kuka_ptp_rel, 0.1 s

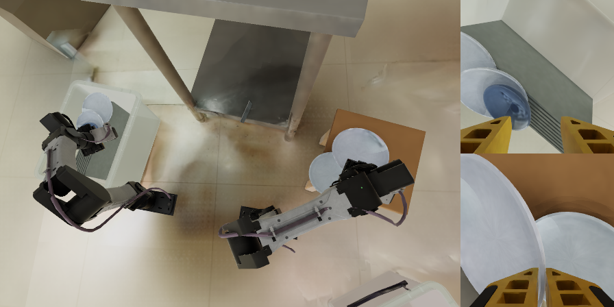R joints -57 71 67 -63 -13 48, 180 -441 394, 39 -18 -90, -89 18 -42, 3. L joints 51 78 49 -39 4 109, 194 457 289, 28 25 -93, -80 -48 -36, 36. Camera 31 -214 1126, 21 17 -96, 17 -98 -14

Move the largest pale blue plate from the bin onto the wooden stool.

R: PTP_REL {A1 -2.16, A2 2.15, A3 0.97, A4 1.23, A5 -1.75, A6 -0.88}
R: GRIP(0.0)
L: PTP_REL {A1 1.43, A2 2.00, A3 0.69, A4 1.40, A5 0.31, A6 -0.47}
L: GRIP(36.3)
